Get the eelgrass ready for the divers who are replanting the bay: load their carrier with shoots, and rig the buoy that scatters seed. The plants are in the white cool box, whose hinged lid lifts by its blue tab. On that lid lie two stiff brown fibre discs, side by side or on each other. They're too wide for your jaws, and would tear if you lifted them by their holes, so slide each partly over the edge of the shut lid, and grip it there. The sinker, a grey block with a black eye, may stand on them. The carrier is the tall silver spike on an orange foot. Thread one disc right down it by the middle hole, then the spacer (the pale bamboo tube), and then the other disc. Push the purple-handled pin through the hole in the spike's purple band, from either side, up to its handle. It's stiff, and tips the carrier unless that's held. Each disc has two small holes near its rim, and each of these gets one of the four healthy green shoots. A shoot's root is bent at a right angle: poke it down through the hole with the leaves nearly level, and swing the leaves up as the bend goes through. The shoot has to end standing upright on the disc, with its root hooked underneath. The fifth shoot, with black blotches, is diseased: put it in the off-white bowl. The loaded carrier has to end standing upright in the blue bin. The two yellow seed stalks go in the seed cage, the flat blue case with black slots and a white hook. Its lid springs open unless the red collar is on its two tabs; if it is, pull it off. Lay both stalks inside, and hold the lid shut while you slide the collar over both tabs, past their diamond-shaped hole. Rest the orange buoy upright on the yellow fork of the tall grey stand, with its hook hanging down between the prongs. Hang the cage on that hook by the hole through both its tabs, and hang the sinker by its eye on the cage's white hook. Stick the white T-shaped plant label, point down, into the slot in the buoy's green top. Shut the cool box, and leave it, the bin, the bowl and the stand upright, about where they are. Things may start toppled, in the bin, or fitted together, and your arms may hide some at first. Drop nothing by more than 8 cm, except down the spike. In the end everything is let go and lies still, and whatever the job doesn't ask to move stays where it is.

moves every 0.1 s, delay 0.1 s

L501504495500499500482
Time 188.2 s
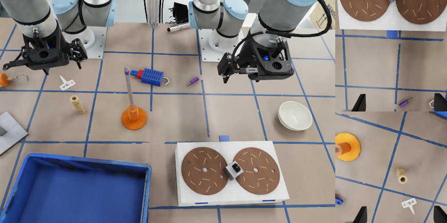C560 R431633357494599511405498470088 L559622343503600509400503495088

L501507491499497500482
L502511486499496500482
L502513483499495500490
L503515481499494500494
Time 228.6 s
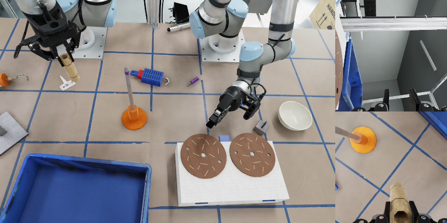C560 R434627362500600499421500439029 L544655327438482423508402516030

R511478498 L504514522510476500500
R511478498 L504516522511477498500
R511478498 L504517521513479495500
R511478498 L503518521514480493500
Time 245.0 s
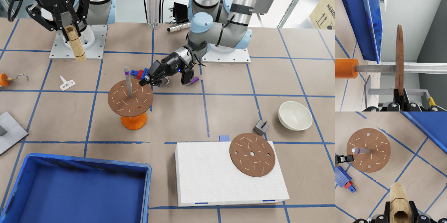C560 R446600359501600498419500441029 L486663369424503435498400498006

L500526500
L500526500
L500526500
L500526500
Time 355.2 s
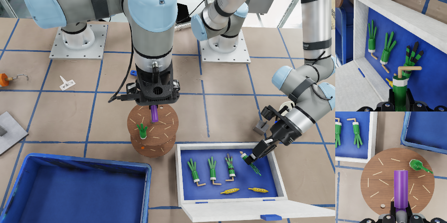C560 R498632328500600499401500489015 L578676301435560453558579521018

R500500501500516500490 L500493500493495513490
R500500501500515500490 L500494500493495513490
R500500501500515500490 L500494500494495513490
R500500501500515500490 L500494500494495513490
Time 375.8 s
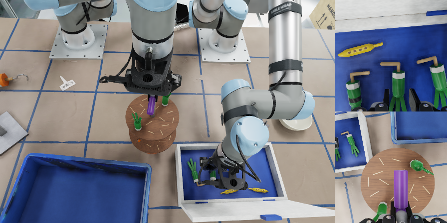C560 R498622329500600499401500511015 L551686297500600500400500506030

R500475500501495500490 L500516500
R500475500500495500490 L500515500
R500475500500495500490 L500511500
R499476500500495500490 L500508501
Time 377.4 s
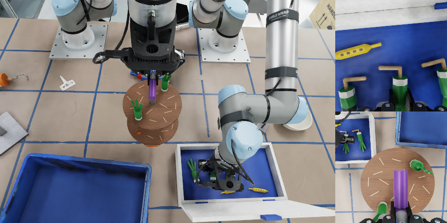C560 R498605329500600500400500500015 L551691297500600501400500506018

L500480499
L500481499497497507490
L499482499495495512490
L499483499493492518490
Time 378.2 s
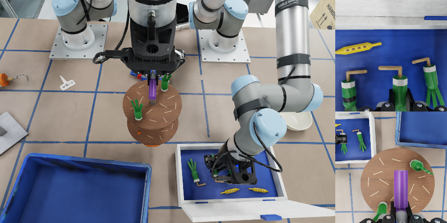C560 R498605329500600500400500499015 L550684297482598493402482499018

L499486498488487529490
L499485498488487529490
L499485498488487529490
L499485499488487529490
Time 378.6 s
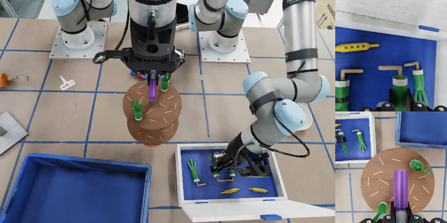C560 R498605329500600500400500499015 L550681296461590481409459492018

L499485499488487529490
L500488499491490522490
L500488499491491521490
L500489499492491520490
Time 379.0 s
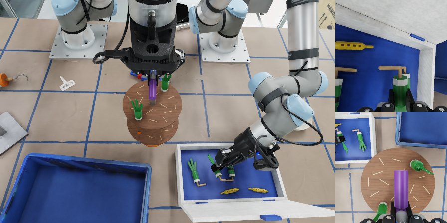C560 R498605329500600500400500499015 L549678296444577469422438488018

L500490499492492518490
L500491500493492518490
L501492500493492517490
L501492500494493517490
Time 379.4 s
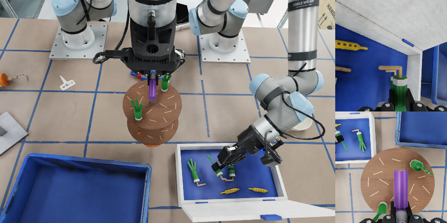C560 R498605329500600500400500499015 L549676296436565460434426487018

L501493500494494515490
L501494500495494514490
L500494500495494513490
L500494500495494513490
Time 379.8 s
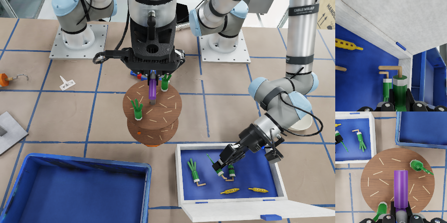C560 R498605329500600500400500499015 L549674296430554453445418487018

L500494500495494512490
L501495500495495512490
L501495500495495512490
L501495500495495512490
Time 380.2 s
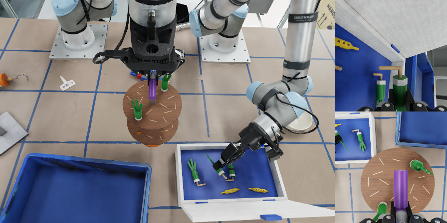C560 R498605329500600500400500499015 L549673295428545448454412488018

L501495500495495512490
L501494500495495512490
L501495500496495512490
L501496500497496509490
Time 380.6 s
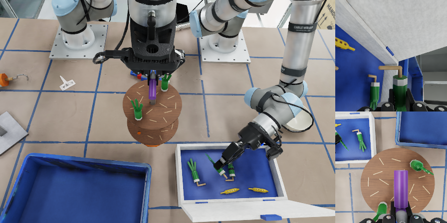C560 R498605329500600500400500500015 L549672295426535443463407490018

L501497500498498506490
L501498500499499503490
hold
hold
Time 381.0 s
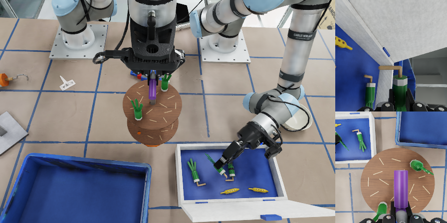C560 R498605329500600500400500500015 L549671295425530441469405491018

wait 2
L499498501
L495495505500499501490
L488490512500497502490
L479484521500496504490
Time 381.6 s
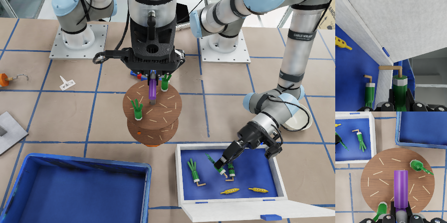C560 R498605329500600500400500500015 L549671296425530440470405491018

L470477530501495505490
L463470540501494507490
L457464549501493509490
L453458558500493511490
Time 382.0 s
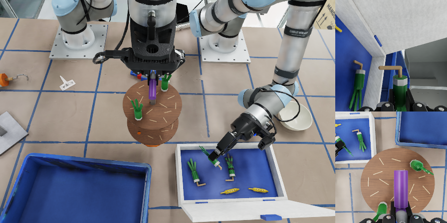C560 R498605329500600500400500500015 L543666302427527438474404489018

L450453566500493513490
L449450572499493515490
L449448578499494516490
L450447582498495518490
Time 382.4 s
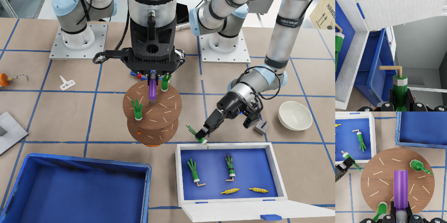C560 R498605329500600500400500500015 L532656317428520433484402487018

L453448583498496518490
L458450582498497519490
L463454578498498518490
L469459570498499516490
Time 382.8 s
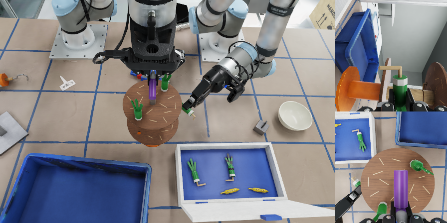C560 R498605329500600500400500500015 L521644336429509430500401488018

L475466559498500513490
L482475545499500510490
L488484529499500507490
L493490518499500504490
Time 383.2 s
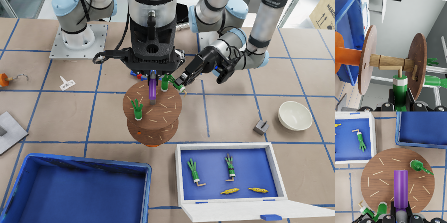C560 R498605329500600500400500500015 L515635351429499430511401489018

L496495509
L498497505
L499498503
L499499502
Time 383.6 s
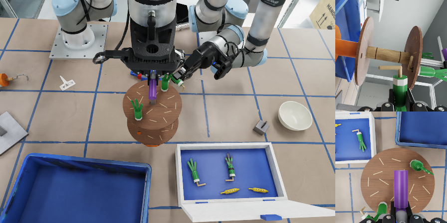C560 R498605329500600500400500500015 L514634354429497430514401490018

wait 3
L495501497
L491502492
L488504488
L486505485
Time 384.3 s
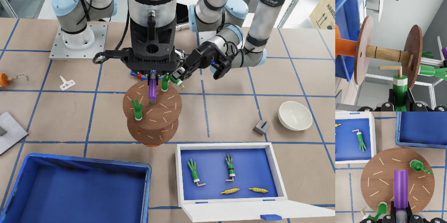C560 R498605329500600500400500500015 L513634354429497430514401490018

L485506484
L484507483
L483507483
L483507483
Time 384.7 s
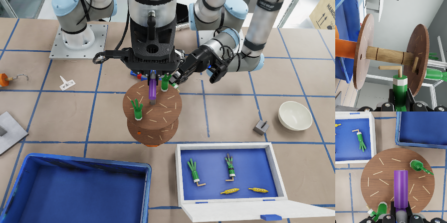C560 R498605329500600500400500500015 L509635350429497430514401490018

L483507483
L483507483
L483508483501499500490
L484509483
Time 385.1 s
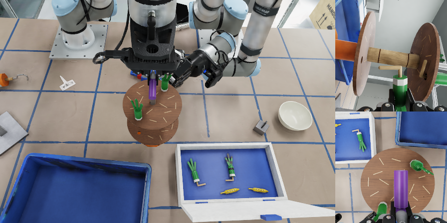C560 R498605329500600500400500500015 L505637346429497430514401490018

L487511486
L490512489502499501490
L494514493
L497515495502500502490
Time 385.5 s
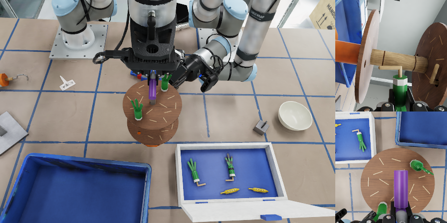C560 R498605329500600500400500500015 L502639343429497429514402489018

L499516497505500506490
L500516498508500509490
L500515498512500513490
L500513499515500515490
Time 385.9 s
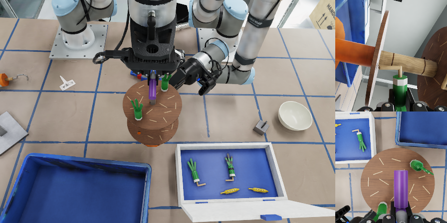C560 R498605329500600500400500500015 L502642342430497429518403486018

L500510499515500516490
L500508499514500515490
L500506499513500514490
L501504499512500512490
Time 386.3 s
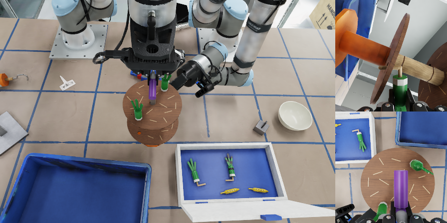C560 R498605329500600500400500500015 L502645342430497429530408474018

L501503499511500511490
L501502499510500511490
L501502499510500511490
L501501498510500511490
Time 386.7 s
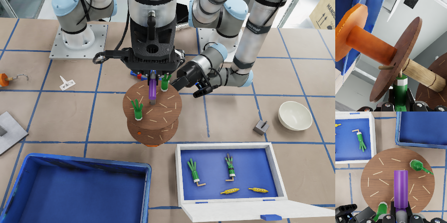C560 R498605329500600500400500500015 L502646342430497428539414466018

L501501498510500511490
L502500498510500511490
L502500498510500510490
L502499498510500510490
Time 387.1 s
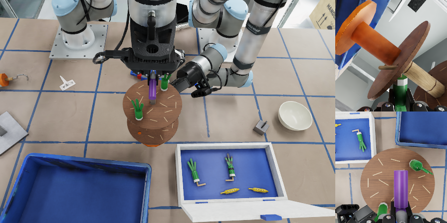C560 R498605329500600500400500500015 L502646341430497428546421459018

L503499497510500510490
L503499497510500510490
L504498497511500512490
L504498496512500513490
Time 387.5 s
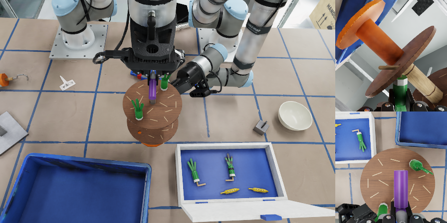C560 R498605329500600500400500500015 L502646341431497428552429452018

L504497496514500515490
L505497495515500516490
L505497495516500517490
L505497494517500517490
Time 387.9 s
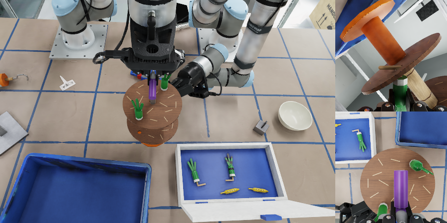C560 R498605329500600500400500500015 L503645340431497428560442445018

L504498495513500514490
L504498496513500513490
L504498496512500513490
L504498496511500512490
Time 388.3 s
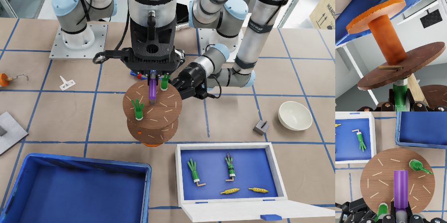C560 R498605329500600500400500500015 L504645339431498427566457439018

L504499496510500511490
L504499496510500511490
L504499496510500510490
L504499496509500509490
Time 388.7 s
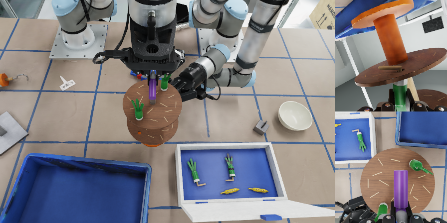C560 R498605329500600500400500500015 L505645338432498427570469435018

L504499496508500509490
L504499497508500509490
L504499497508500509490
L504500497508500509490
